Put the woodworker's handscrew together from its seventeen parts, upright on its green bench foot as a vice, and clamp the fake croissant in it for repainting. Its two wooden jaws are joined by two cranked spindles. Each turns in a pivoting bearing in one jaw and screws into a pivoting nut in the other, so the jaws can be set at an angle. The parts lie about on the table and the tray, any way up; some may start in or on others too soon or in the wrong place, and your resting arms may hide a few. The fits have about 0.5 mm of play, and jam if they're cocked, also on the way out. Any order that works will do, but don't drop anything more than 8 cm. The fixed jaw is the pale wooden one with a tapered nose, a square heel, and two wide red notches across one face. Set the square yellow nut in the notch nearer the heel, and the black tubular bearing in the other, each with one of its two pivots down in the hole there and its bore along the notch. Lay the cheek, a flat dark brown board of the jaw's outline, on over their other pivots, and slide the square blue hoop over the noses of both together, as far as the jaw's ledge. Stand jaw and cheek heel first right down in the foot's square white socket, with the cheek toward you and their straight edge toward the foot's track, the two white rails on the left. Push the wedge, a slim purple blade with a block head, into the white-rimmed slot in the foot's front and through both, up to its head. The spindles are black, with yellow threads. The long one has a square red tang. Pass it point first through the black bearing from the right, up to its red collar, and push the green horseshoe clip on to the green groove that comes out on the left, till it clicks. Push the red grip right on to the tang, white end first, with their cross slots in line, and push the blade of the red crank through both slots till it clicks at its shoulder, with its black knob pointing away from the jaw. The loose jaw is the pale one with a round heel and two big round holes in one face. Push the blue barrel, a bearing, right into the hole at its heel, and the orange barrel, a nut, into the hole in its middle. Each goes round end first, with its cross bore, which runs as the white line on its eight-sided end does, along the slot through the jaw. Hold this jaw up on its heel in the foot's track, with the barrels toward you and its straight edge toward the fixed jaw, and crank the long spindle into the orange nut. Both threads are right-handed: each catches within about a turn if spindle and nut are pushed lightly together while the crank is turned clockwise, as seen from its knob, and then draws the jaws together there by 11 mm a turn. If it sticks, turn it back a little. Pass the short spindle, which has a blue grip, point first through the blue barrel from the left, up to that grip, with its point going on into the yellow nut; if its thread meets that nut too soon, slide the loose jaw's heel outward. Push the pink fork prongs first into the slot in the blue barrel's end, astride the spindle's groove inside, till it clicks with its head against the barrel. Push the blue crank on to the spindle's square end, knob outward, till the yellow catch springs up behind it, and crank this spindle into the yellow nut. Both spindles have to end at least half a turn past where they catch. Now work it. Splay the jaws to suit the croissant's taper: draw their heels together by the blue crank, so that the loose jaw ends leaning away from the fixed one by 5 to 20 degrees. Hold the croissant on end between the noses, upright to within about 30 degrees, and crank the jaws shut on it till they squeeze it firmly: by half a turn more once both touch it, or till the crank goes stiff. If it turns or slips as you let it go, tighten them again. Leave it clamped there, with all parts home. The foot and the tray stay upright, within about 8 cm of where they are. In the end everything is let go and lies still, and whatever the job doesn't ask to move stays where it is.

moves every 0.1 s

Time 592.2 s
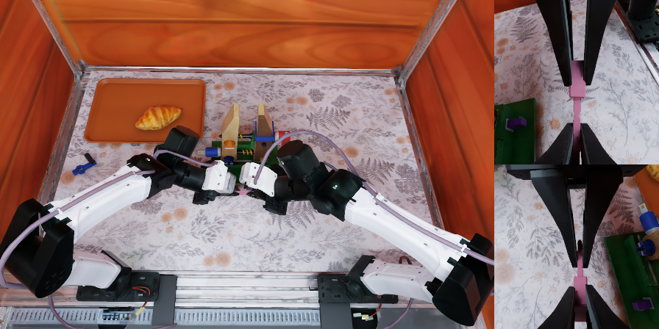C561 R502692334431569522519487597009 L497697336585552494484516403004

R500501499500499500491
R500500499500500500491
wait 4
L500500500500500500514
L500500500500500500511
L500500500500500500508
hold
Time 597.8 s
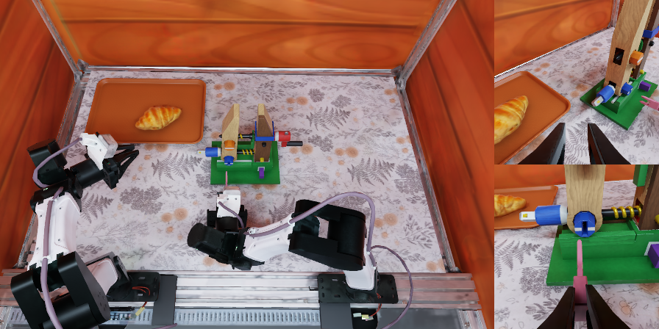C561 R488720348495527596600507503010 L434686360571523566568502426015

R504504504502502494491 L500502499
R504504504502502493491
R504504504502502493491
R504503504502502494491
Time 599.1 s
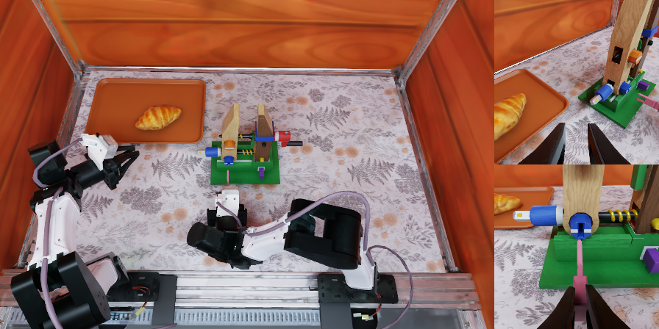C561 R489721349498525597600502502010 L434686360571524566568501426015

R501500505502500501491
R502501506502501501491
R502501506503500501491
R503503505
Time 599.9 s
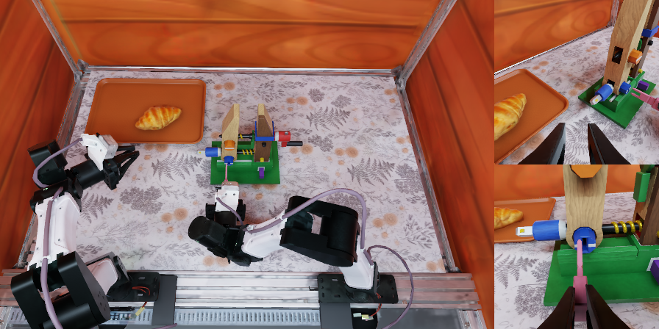C561 R488719352498521598600506501010 L434686360571524566568501426015

R506507498
R504506498
R502503499
hold
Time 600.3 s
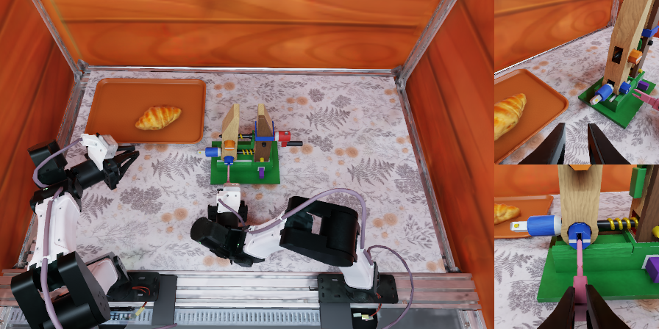C561 R489720352498521598600504501010 L434686360571524566568501426015

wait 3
R499500503
R499500506
R499500507
R499501506
R497502503
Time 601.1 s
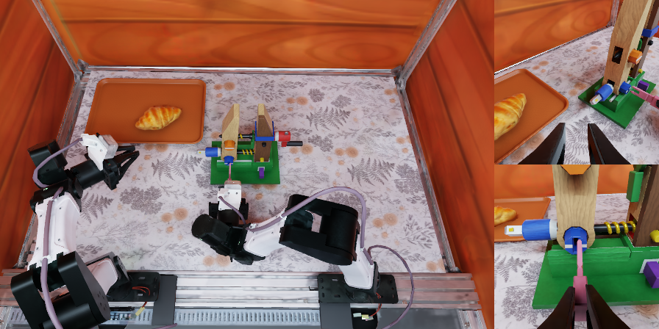C561 R490720354500521598600503500010 L434686360571524566568501426015

R496502500
R496502500
R497502500
R497502500
R497502500
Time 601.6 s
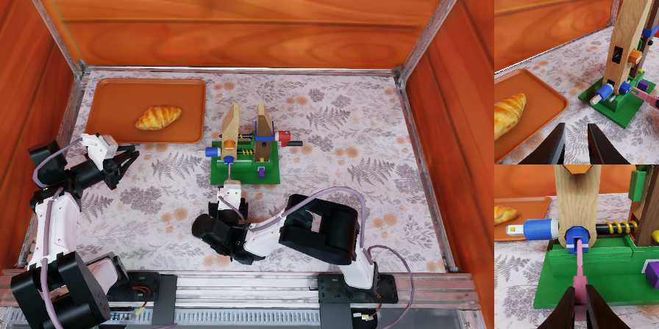C561 R489720354499521598600504500010 L434686360571524566568501426015

R498502500
hold
hold
hold
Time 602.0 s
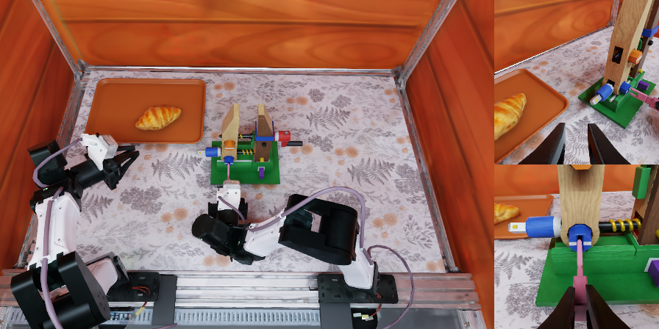C561 R489720354498522598600504501010 L434686360571524566568501426015

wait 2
R500499503500501499491
R500499505
R499499508
R498499509
R496497507
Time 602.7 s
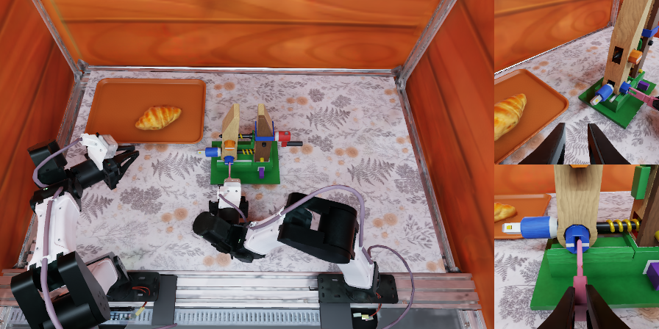C561 R490721355499522598600502501010 L434686360571524566568501426015

R497497505
R497498504
R497498503
R497498503
R497498503
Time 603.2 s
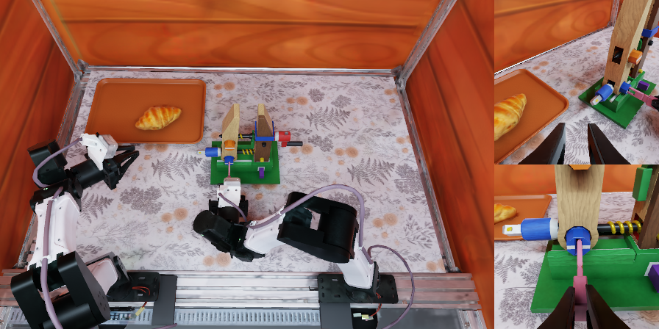C561 R489720356499522598600503501010 L434686360571524566568501426015

R497498503
R498499501
hold
hold
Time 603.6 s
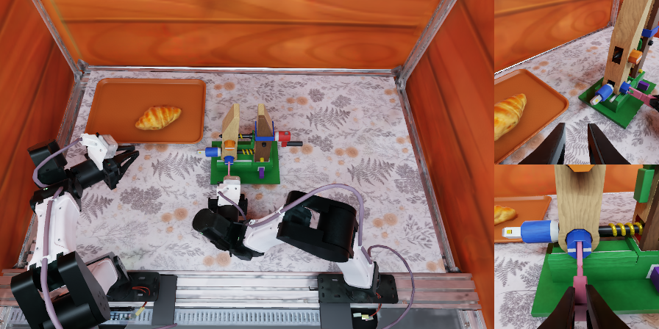C561 R489720357499522598600503500010 L434686360571524566568501426015

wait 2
R499499502
R500499505499499499491
R500499507
R500499509
R500499508
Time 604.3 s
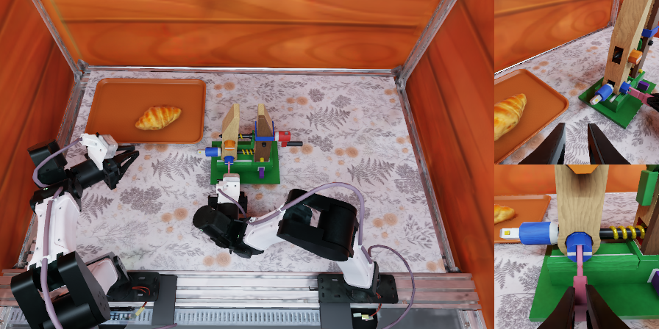C561 R489720358499523597600502500010 L434686360571524566568501426015

R500500509
R500500510
R499500509
R499499510
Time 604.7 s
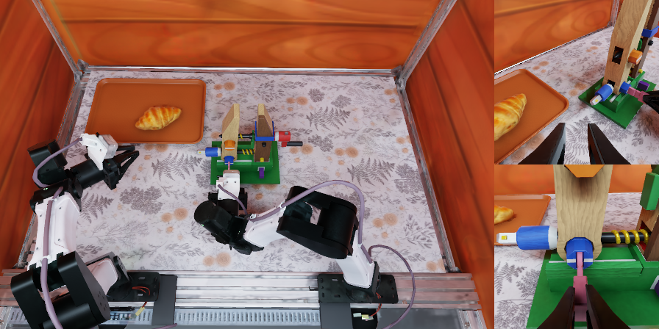C561 R489720361499523597600501501010 L434686360571524566568501426015

R499500510
R500500509
R499500509
R500500510
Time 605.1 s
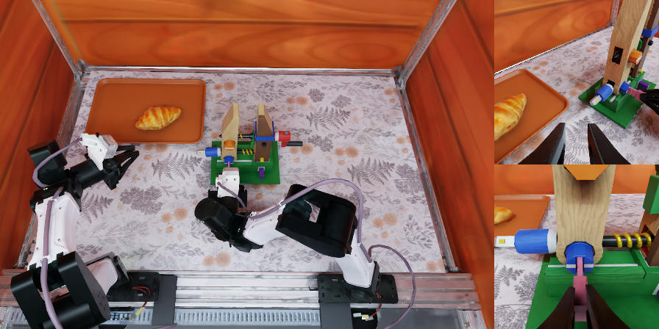C561 R489720363499523597600500501010 L434686360571524566568501426015

R499499511
R499499512
R499499512
R500500510
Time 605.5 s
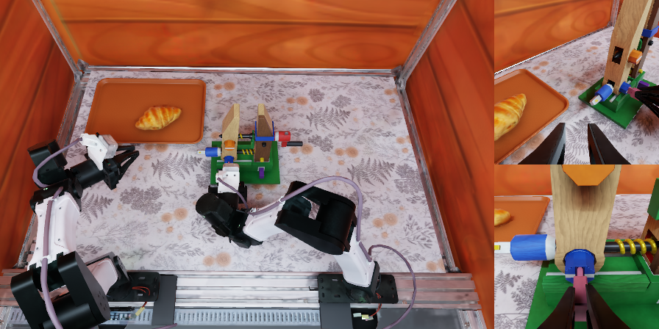C561 R489720366499523597600501501010 L434686360571524566568501426015

R500500510
R500499510
R499499509
R500500506
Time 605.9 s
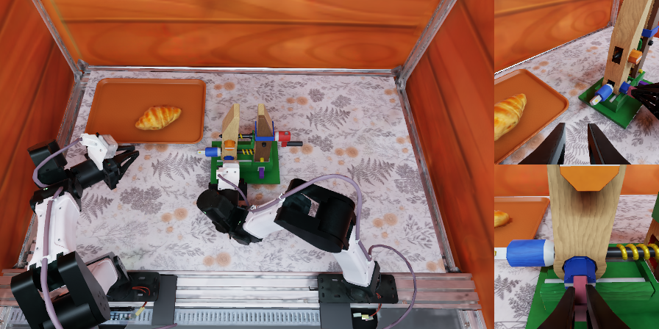C561 R489720368499523597600501501010 L434686360571524566568501426015

R500500504
R500500504
R500500504
R500500504
R500500504
R500500504
R500500504501499502528
R500500504501499502528
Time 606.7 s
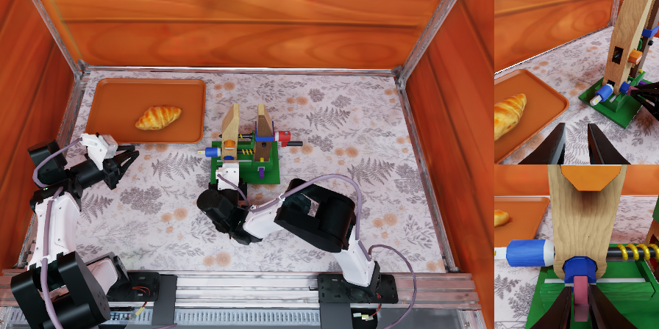C561 R489720368499523597600500501015 L434686360571524566568501426015

R500499504501500502522
R499498501
R498497499
R498498499
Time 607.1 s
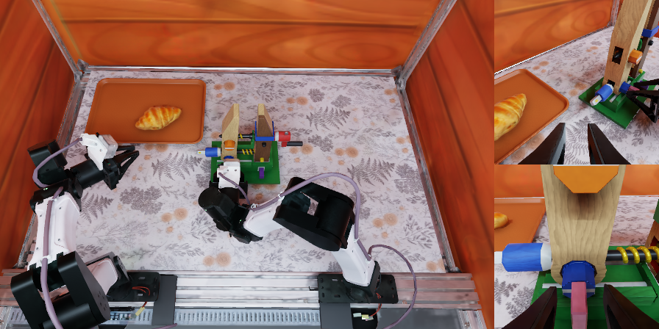C561 R489720369499523597600502501036 L434686360571524566568501426015

R499499498
hold
hold
hold
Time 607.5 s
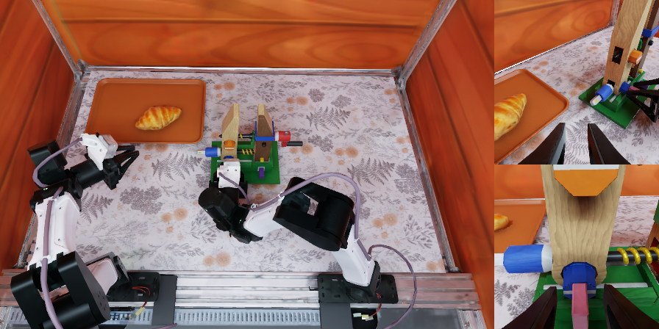C561 R489720369499523597600502501036 L434686360571524566568501426015

R501499495 L498502501499500502540
R501498490 L496503502497500503540
R503495480500499500500 L491508504493500508526
R506492470500498500500 L487513503489500512506
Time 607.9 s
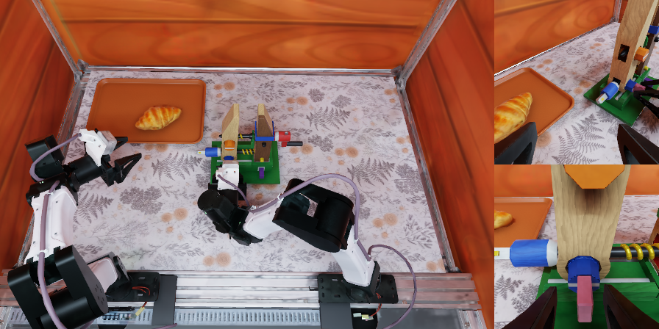C561 R488720368497523597600502502036 L432685362570526566568503427057

R521484470500495500500 L484519502485501515500
R534472477501493502500 L483524499482501517500
R530470489502495504500 L490524494484501513500
R526469496503492505500 L492523491484501511500
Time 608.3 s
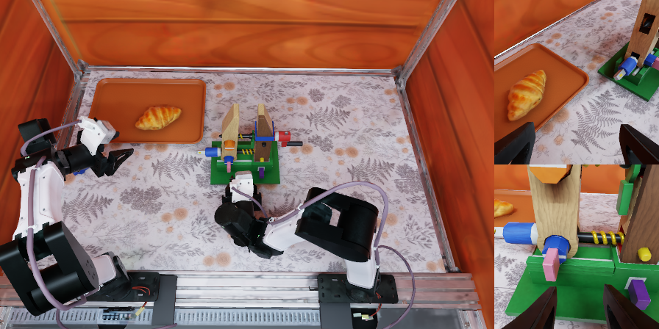C561 R497718358491524597599499510036 L425689366563546563568507427060

R528472502502489504500 L493522490485502511500
R538473502501486502500 L491520494484502512500
R523473502502489504500 L495516493488502508500
R518471500503487505500 L495516492487502508500
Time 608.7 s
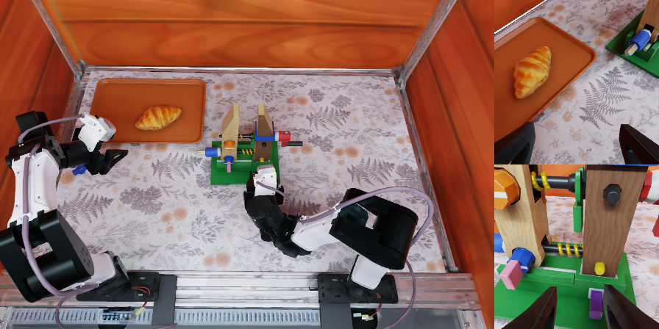C561 R509712360483524595598500518036 L420692367556559558568508427060

R520475499502485503500 L495516492486502509500
R532476498502483502500 L492516495485502511500
R535470500502483503500 L492517496484503512500
R530473497502481501500 L491519494483503513500
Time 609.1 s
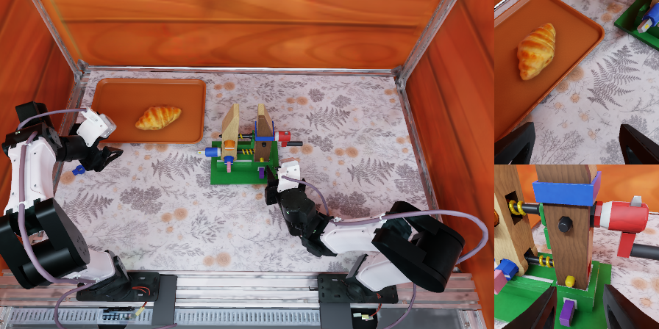C561 R521704361472521594596503528036 L416695369548570552567509426060

R523481494501480498500 L492519493483502512500
R524490491499479496500 L491520492482502514500
R525496489497478494500 L489520493481502515500
R516501488496480494500 L491518492483502512500
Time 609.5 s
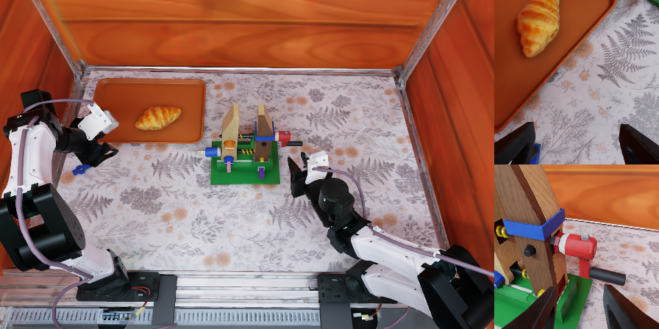C561 R535696363463517591593502537036 L411699371537582543566510425060

R514501486496479495500 L489519492482502513500
R515504485495477495500 L487520491480502515500
R525498487495477496500 L484521493478503518500
R523490486497476497500 L482522492477502519500
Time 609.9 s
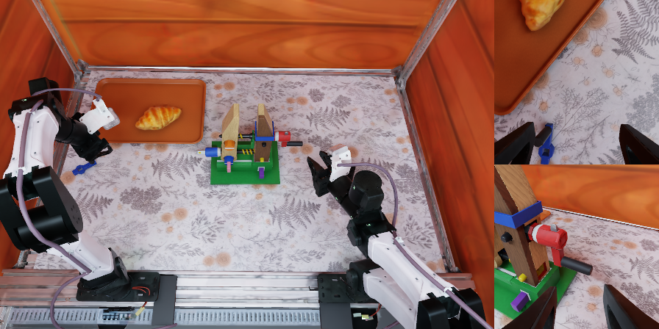C561 R545696363456522587589501545036 L406702374525591533564510424060

R518483485498473498500 L481522490477502520500
R516478484500471499500 L481522489476501520500
R506483484500474500500 L487517486480501515500
R504486483499475501500 L486516486480500515500
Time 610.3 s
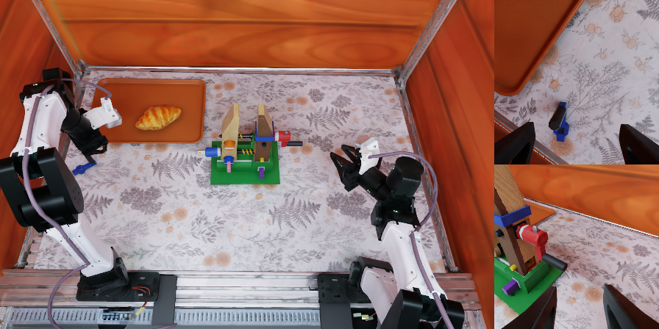C561 R559690364446524581583498556036 L400707377507598518561510422060

R506488483498475501500 L484516486479500517500
R510486485499479501500 L481517490477500519500
R506486486501482502500 L480519490475500520500
R493492483500485503500 L478519487474499521500
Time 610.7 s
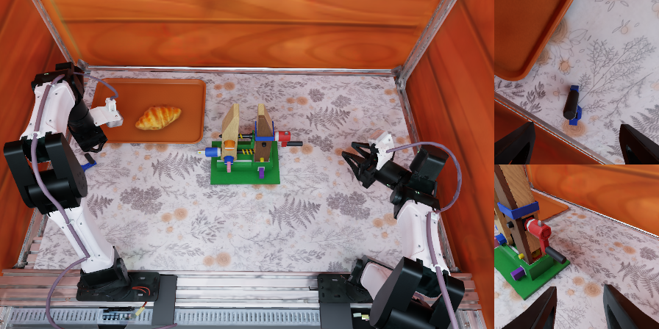C561 R565688364434526570573498569036 L393712379489599503559509420060

R489496483499489504500 L477517485474499522500
R490494487500493504500 L477516484475499522500
R492493490500495504500 L478515483475499522500
R494492492500496503500 L484509481479499517500
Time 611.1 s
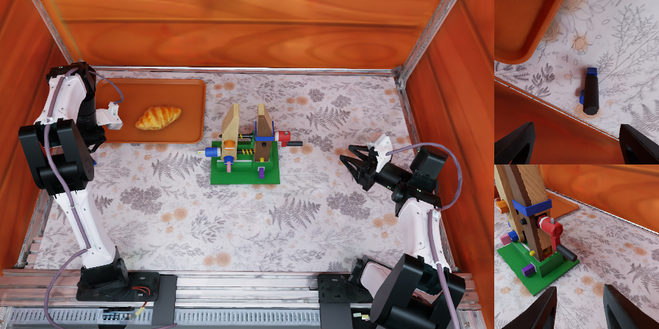C561 R563688362431526567569499572036 L386717381473596489558507419060

R494493492500496503500 L488509479482499513500
R495493493500497503500 L490508477485500509500
R497493496 L491509479486500508500
R498494498 L493511480487500506500
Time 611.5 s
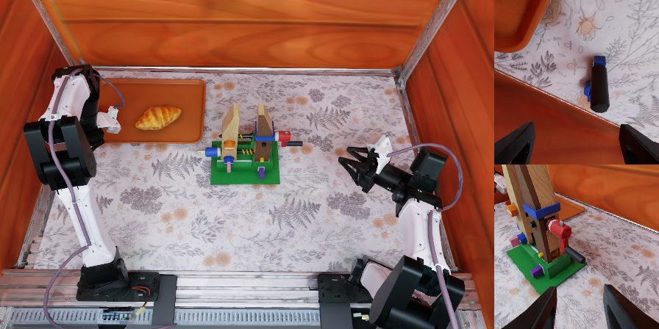C561 R562688360428525565567502574036 L383720380464592482558507419060

R500496499 L494512480487500505500
L495512480489500504500
L496513480490500503500
L496515480490500503500
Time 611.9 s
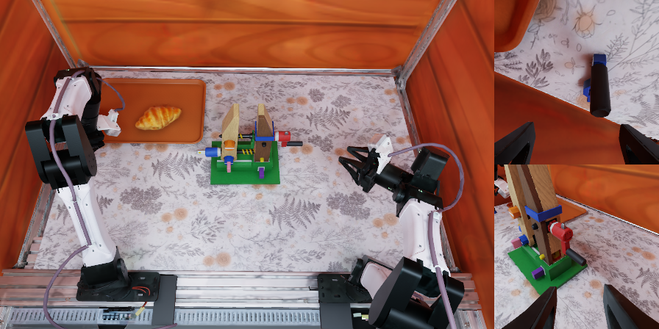C561 R562687360427524564567501575036 L382722379462590479558506419060

L496515481491500503500
L496512483491500503500
L496510484492500502500
L496508484492500502500
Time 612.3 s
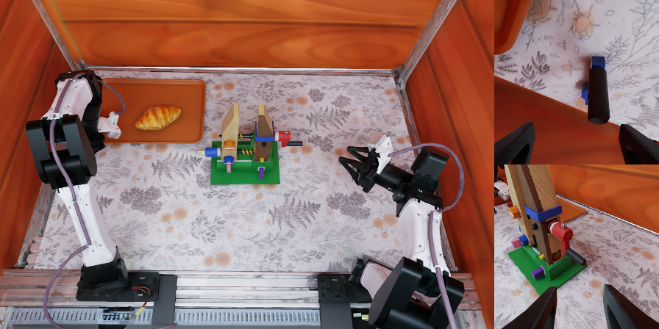C561 R562687360427524564567501575036 L381723379461590479558506419060

L497508484491500502500
L498508483491500502500
L498508483491501502500
L499507484491500501500
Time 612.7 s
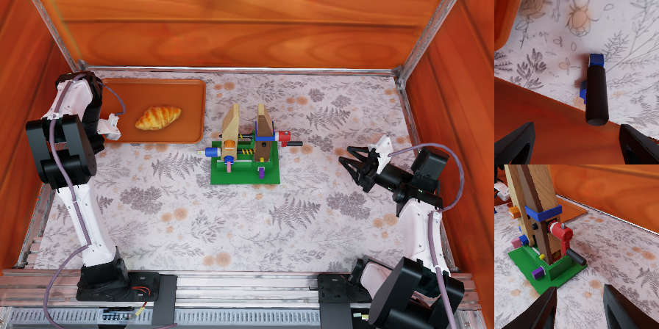C561 R562687360427524564567501575036 L381724378460589478558505419060

L499505488493500501500
L500501491495500500500
L501498493497500500500
L501498494
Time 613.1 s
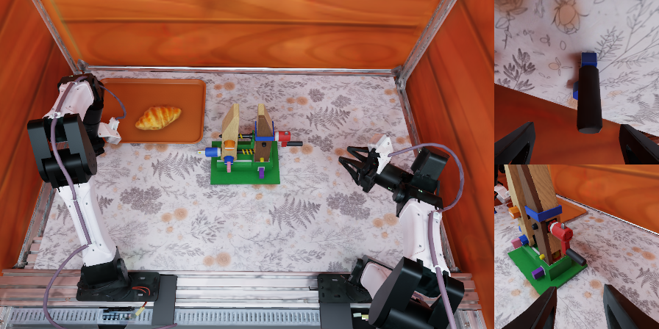C561 R562687360427524564567501575036 L380726376459587473557502418060

L501498496
L501498498
L501497500
L500498500
